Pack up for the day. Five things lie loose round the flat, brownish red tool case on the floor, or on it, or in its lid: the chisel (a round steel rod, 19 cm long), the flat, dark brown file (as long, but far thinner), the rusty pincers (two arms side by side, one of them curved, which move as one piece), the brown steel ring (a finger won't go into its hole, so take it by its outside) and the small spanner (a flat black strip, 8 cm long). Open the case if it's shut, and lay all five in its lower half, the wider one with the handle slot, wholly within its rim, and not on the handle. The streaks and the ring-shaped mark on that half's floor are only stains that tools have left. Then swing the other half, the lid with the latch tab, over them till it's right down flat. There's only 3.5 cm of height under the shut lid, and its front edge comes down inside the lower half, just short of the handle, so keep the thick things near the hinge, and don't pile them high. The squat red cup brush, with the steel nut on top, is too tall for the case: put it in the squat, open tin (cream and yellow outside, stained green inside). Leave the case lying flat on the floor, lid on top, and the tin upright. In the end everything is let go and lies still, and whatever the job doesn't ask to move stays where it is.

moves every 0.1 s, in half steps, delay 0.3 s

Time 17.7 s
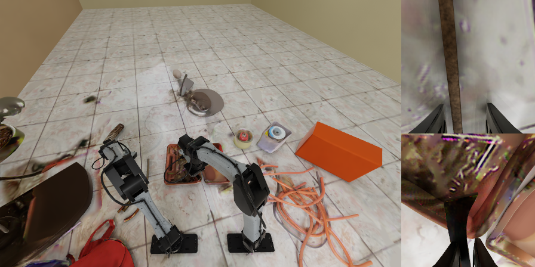C551 R495688341498600503584500554013 L407711345502600498600498493034

R479508506498534502490 L492506495
R490534495498520500490 L497506494
R490552495500512502490 L497506494
R493562491498508500490 L496506496
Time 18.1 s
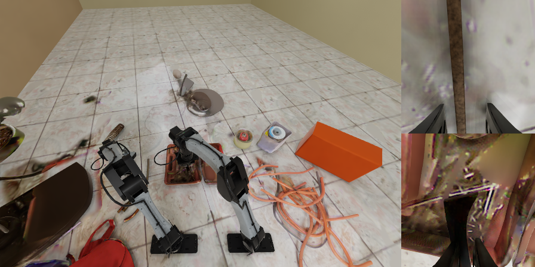C551 R487689349498600503595501530013 L406711345501600500600499494034

R491556491 L498506496
R488540495500504502490 L498506496
R491530493 L498506496
R493516493500502500490 L498506496
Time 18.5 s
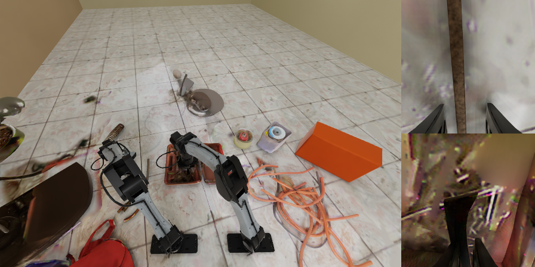C551 R488700348500600501597500526013 L406711345501600500600499493034

R495510490 L498506496
R495500491 L498506496
R495496490 L498506496
R495492490 L498506496
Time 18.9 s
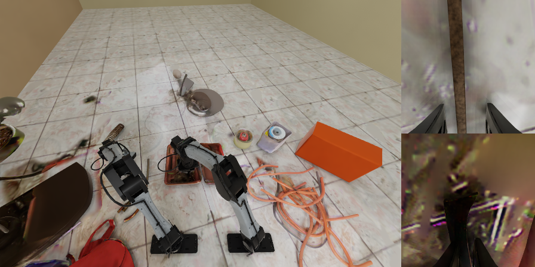C551 R488705348500600501597500526013 L406711345501600500600499493034

R495490491 L498506496
R497490490 L498506496
R495490491 L498506496
R497490492 L498506496
R499490494 L498506496
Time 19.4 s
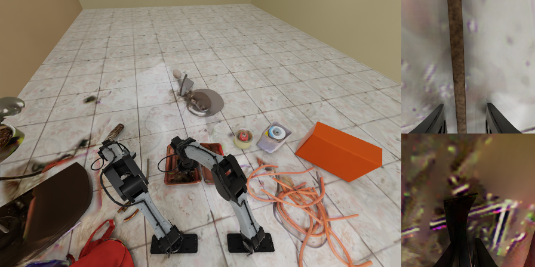C551 R488706348500600501597500525013 L406711345501600500600499493034

R502492498 L498506496
R502492500 L498506496
R500492502 L498506496
R500492504 L498506496
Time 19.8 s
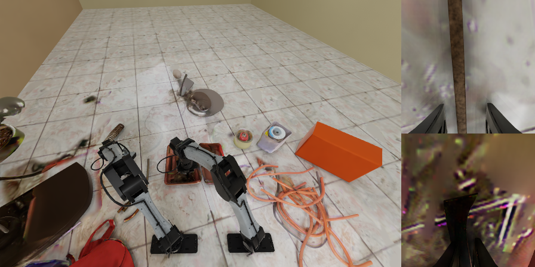C551 R488706346500600500597500525013 L406711345501600500600499493034

R500492504 L498506496
R500494504 L498506496
R500496502 L498506496
R500496502 L498506496
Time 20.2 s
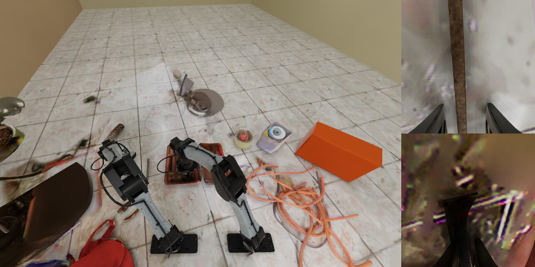C551 R488705346500600500597500525013 L406711345501600500600499494034

R500496502 L498506496
R500496502 L500506496
R500496502 L500506496
R500496502 L500506496
R500496502 L500506496
R500496502 L500506496
R500496502 L500506496
R500496502 L500504496
R500496502500500500514 L500506496498500500466
R500498502500500500510 L500506496498500500466
R500498500500500500508 L502506496498502498487
L504498498498502500494
R504484496 L504500498498502500494
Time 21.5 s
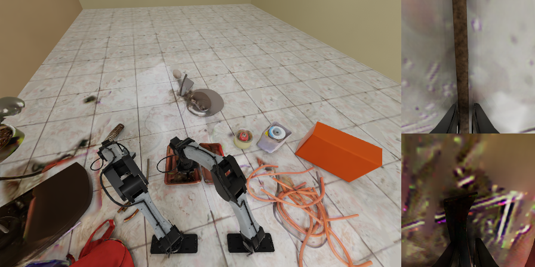C551 R487704347500600500597500525024 L406711345500600501600500494007

R506466497 L504500498498500500494
R534422501498510500500 L506482497
R562384506500518500500 L506464497
R614380508498532500500 L534420503
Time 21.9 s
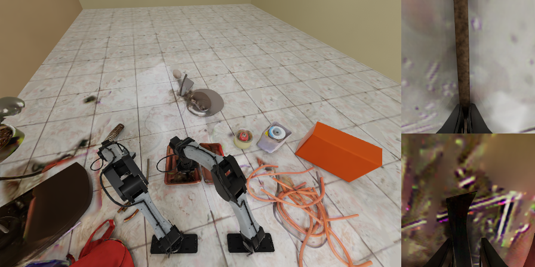C551 R488703347500600500597500525023 L406711345500600501600500494007

R652394510498544500500 L561374510498496500494
R676444504492550497500 L614350526502494498494
R677488498488550495500 L655334540508492501494
R669516499488550495500 L687362547510490501494
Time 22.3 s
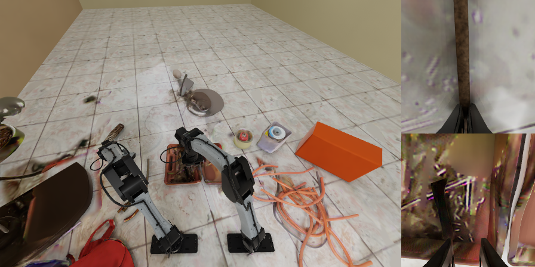C551 R501684351497600504599502512023 L406709343501600496600499495007

R660522504490548497500 L695404538508486497494
R658516512496548500500 L693448525503480494494
R657510518500548500500 L685466523501476492494
R657508518502546500500 L682464526503476494494
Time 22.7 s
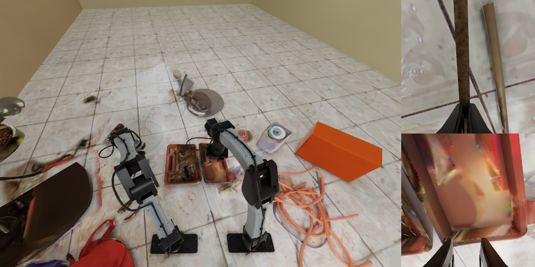C551 R531681352500600499598500482023 L430691351497600500600503494007

R655510518500544500500 L680458528506476497494
R655510518500544500500 L680452526508476497494
R657510522500542500500 L681452524509474495494
R648514525498540502500 L667452523509474495494
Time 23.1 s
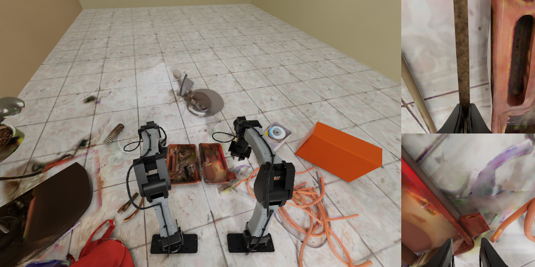C551 R560681355500600500588500453023 L457693356499600496600501500007

R641524521494536501500 L654452526509476495494
R601528511492526503500 L622466525507478493494
R566526506490518503500 L599482519505480492494
R528522501492506503500 L565508510505484492494
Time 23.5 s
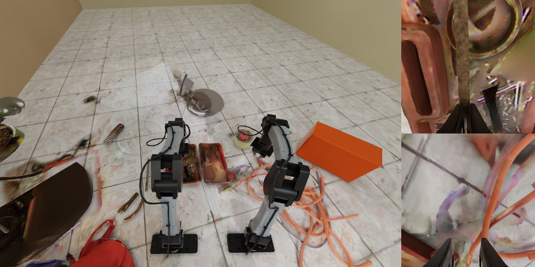C551 R587679359501600504572502431023 L483690362498600500600502506007

R506522501492500503500 L543526510507490493494
R498526498491500505500 L532540505505494494494
R498526498492498503500 L528546501503496494494
R498526500492498503500 L532536503503498494494
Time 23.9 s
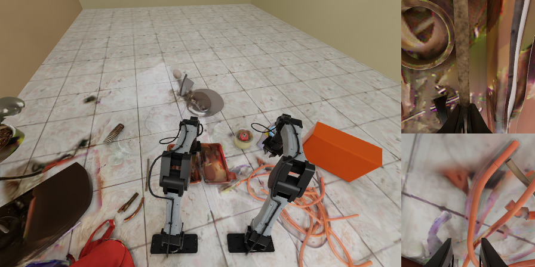C551 R596679359501600503566502425023 L494694364499600501599501512007

R500526502492498503500 L534526503
R500522502494500503500 L536510503503500494494
R500514502 L536500497
L534492497
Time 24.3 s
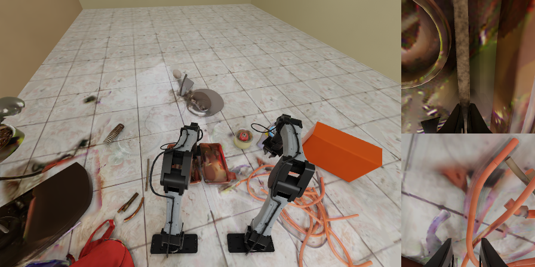C551 R596680359501600501566501425023 L493704363499600499599502515007

L531488495
L531488495
L531488495
L531488495
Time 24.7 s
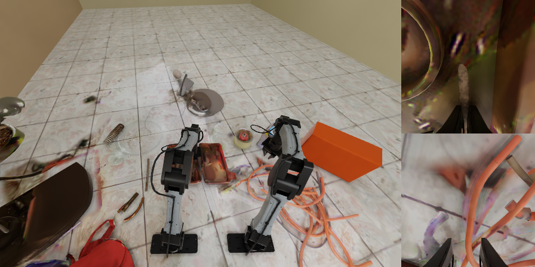C551 R596682359500600499566500425023 L494706364498600500599502515007

L531488495
L529488495
L523488494
L510490497
L500490498
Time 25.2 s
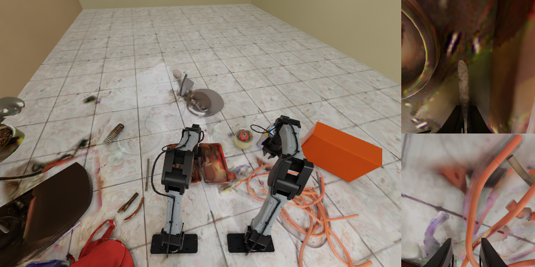C551 R596682359500600500566500425023 L496706363499600500599501514007

L500490498
L500490498
L500490498
L502490500
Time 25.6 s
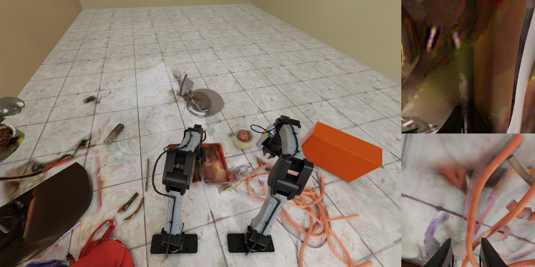C551 R596682359500600500566500425023 L498706363499600500599501514007

L502490502
L502490502
L502492502
L500494504
L498496504
L498500504
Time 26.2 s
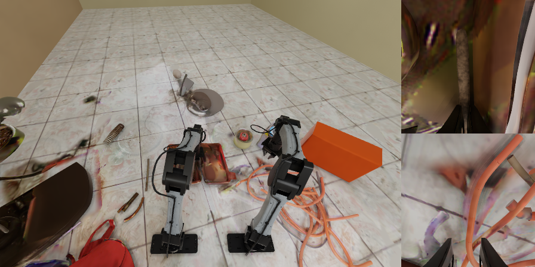C551 R596682359500600500566500425023 L498705362501600499599499514007

L498500504
L498500504
L498500504
L498500504
L498500504
L498500504
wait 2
L500500504500500502514
L500500504500500502509
L500500504500500502506
L506502505
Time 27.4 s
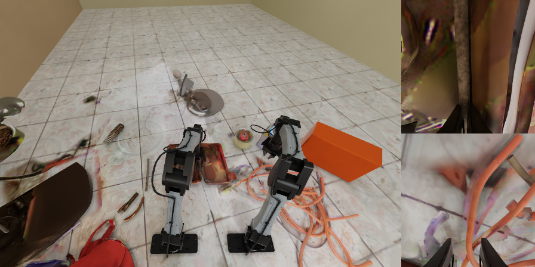C551 R596682359500600500566500425023 L498704362501600499599500515009

L504488500
L504472498
L493440489498504500500
L480420474496506502500
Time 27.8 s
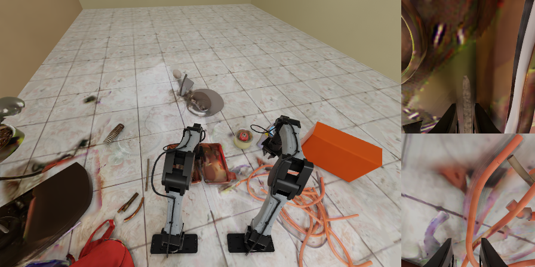C551 R596682359500600500566500425023 L497703363500600500599500515015

L439430440494516503500
L403444413494524503500
L365474390491530505500
L350498384489534507500
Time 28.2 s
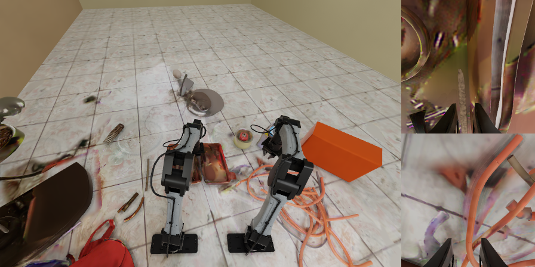C551 R596682359500600500566500425023 L498694364502600504599497511015

L354510386491542507500
L359512391493548507500
L361508397495550506500
L360506399497552506500
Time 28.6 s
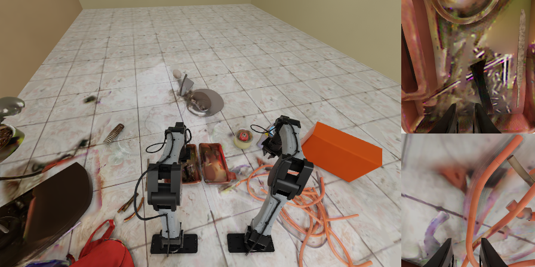C551 R596682359500600500566500425023 L475689347502600501600498501015

L361508397495552506500
L365510392493554505500
L367510390493556505500
L369510390494558503500
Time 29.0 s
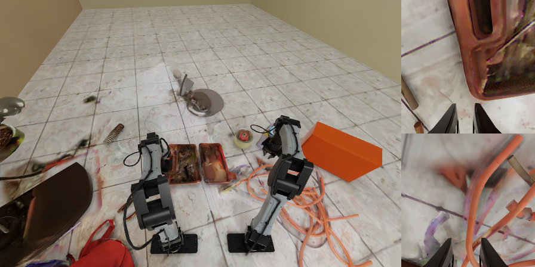C551 R596682359500600500566500425023 L452689331501600502599499484015

L379510395492556503500
L388510402492554501500
L418518428492548499500
L442526449492538499500
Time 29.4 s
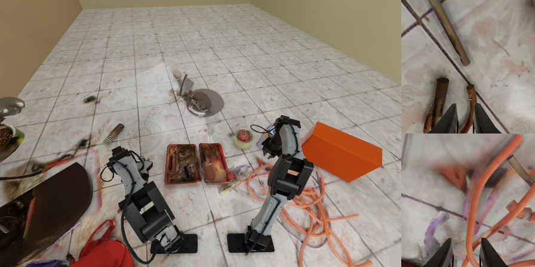C551 R596682359500600500566500425023 L429689315500600502594501467015

L475526470492528497500
L492520481492518495500
L499518484492510495500
L501518484492504495500
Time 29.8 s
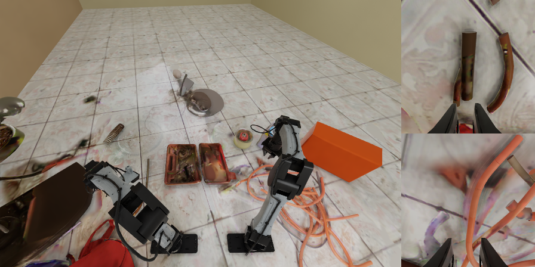C551 R596682359500600500566500425023 L418690307498600502587502451015

L501516484492502495500
L502516482493500493500
L503514484493500493500
L505510488494500495500
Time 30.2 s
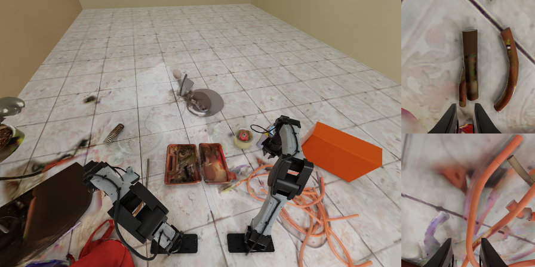C551 R596682359500600500566500425023 L417690307498600502584503447015

L505504494
L504502496
L506502497
L506502497
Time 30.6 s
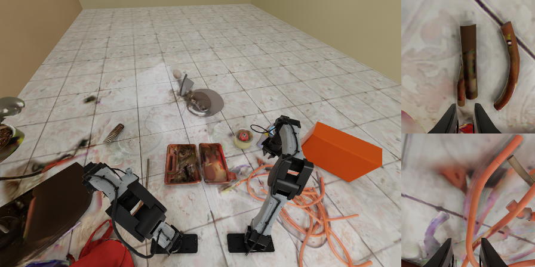C551 R596682359500600500566500425023 L416692306499600500584500446015

L506502497
L504502498
hold
hold
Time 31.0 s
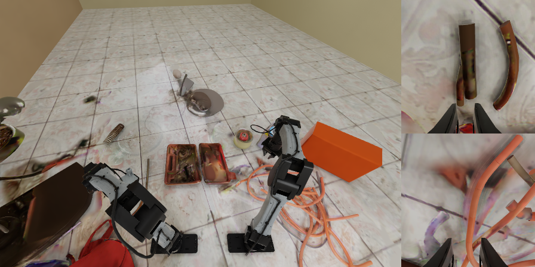C551 R596682359500600500566500425023 L417692306500600499584500446015

L491518505504500504535
L483536513505502509535
L481564514505504509518
L476580516505504509500
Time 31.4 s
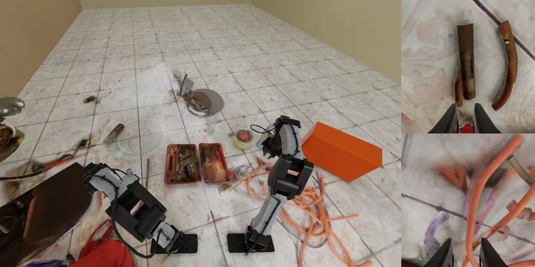C551 R596682359500600500566500425023 L417693305500600499584499446032

L481578512503504506500
L485564511504502504500
L485540509504502504500
L487526507
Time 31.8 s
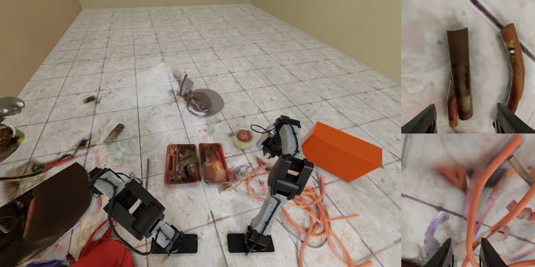C551 R596682359500600500566500425023 L418705305501600498584498445049

L489516507
L491508505
L489504507
L489504507
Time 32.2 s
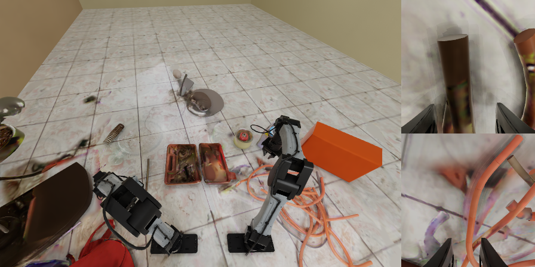C551 R596682359500600500566500425023 L418710305501600498583498445049

L491504505
L491504505
L494504503
L496502502
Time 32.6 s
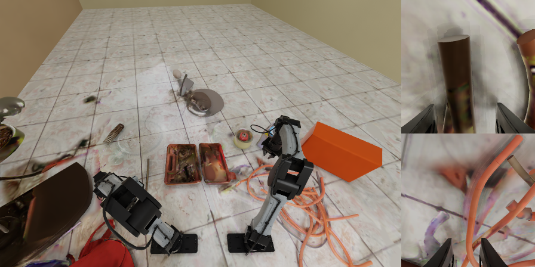C551 R596682359500600500566500425023 L418710305500600499583499445049

hold
hold
hold
hold
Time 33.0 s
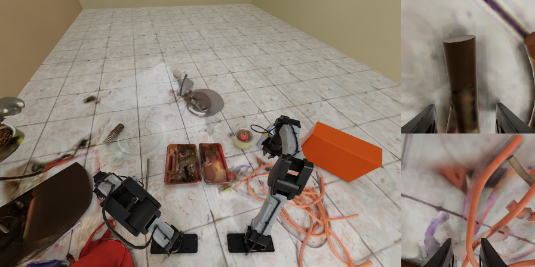C551 R596682359500600500566500425023 L417710305499600499583500445049

L502500500500500498460
L502500500500500498460
L500500502500500498470
L500500502500500498476
L500500502500500500476
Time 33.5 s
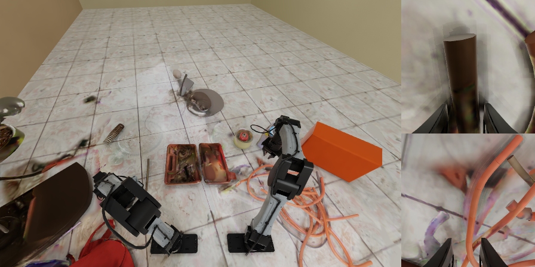C551 R596682359500600500566500425023 L417710305499600499583500445025

L500500502500500500476
L502482502
L502462502
L528416521500490498490
L553374539502480500490
L594360567504464502490
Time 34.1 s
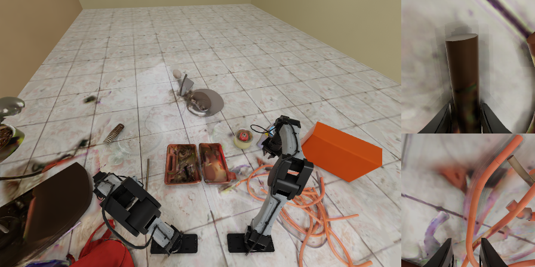C551 R596682359500600500566500425023 L417710305500600499583499445025

L633366584504450502490
L657412584502438498490
L660448579499428494490
L652472578500420496490
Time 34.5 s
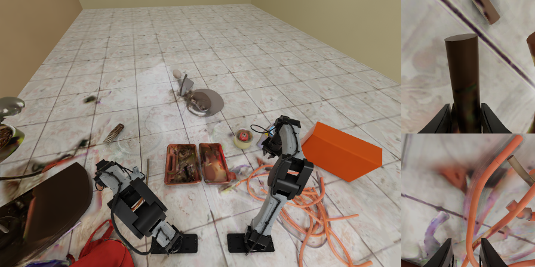C551 R596682359500600500566500425023 L427693316498600501587502451025

L641474585502416498490
L634478592506416501490
L632482594504416500490
L615482583506424501490
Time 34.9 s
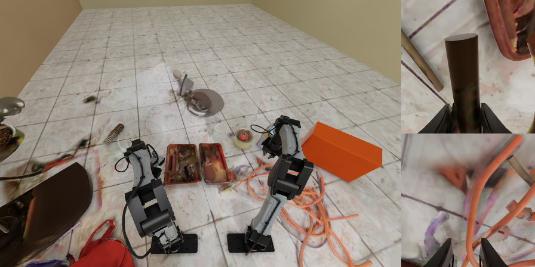C551 R596682359500600500566500425023 L453689330501600498597499475025

L598480571506432501490
L564480548506446503490
L541478532506460503490
L518482520508472503490
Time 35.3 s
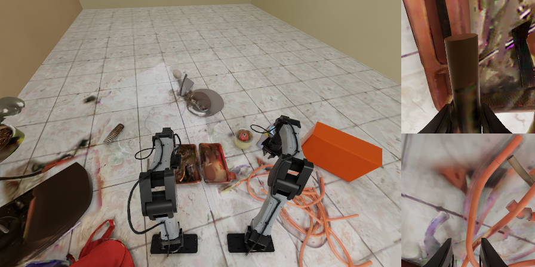C551 R596682359500600500566500425023 L474689344501600498600499505025

L509484517510482503490
L502510518512490503490
L502534522512494503490
L503556516510496503490
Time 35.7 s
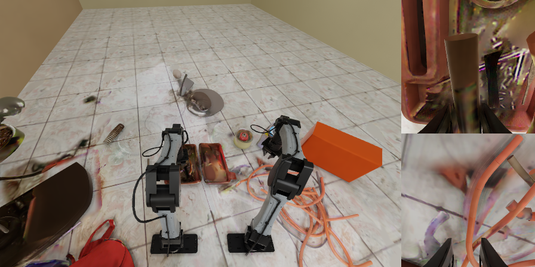C551 R596682359500600500566500425023 L478689348501600498598499520025

L503564512508496503490
L503552512508498503490
L503540514508498503490
L503522514508498503490
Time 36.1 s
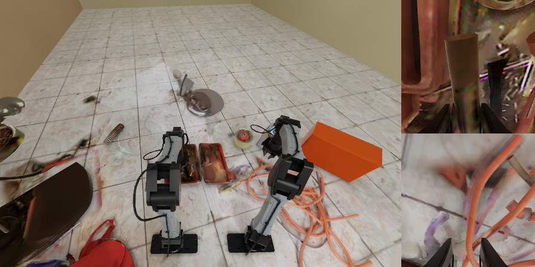C551 R596682359500600500566500425023 L478698347501600497597499522025

L503512508506498503490
L501506506506498503490
L502500504506498505490
L502496504506498503490
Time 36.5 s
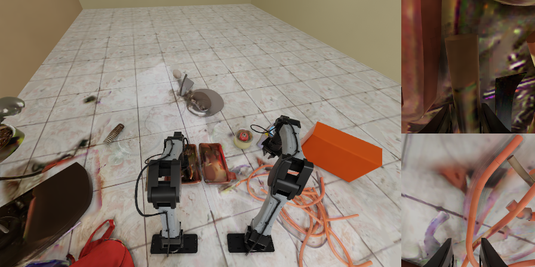C551 R596682359500600500566500425023 L478704347502600497597499522025

L502496504506498503490
L502496504506498505490
L504496504506500505490
L502494504
L502494502
L502494502
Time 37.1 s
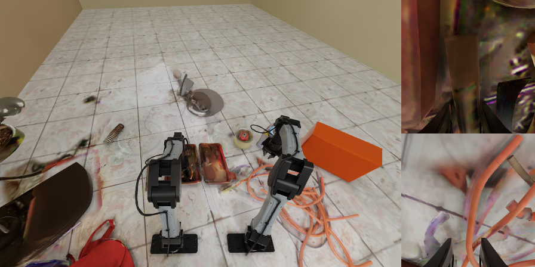C551 R596682359500600500566500425023 L478705347501600498597499523025

L502494502
L502494502
L500492502
L500494502
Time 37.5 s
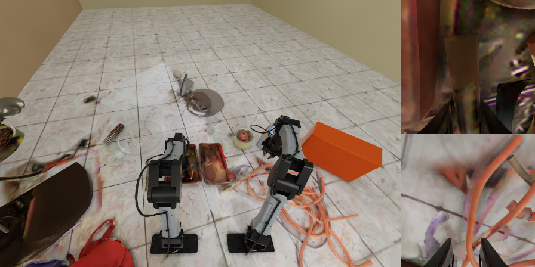C551 R596682359500600500566500425023 L479705348500600499597500523025

L500494502
L500494502500500498514
L500494502500500498510
L500494502500500498509
L500496502
L498480500
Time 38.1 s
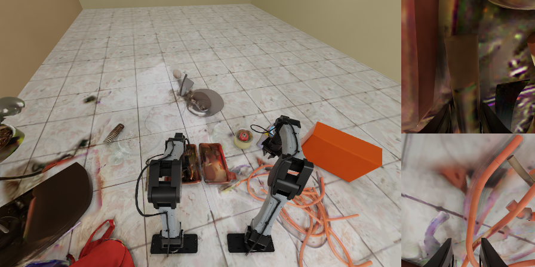C551 R596682359500600500566500425023 L479705348500600500597500523036

L498464500
L484432499
L468408495
L420420493496504502500
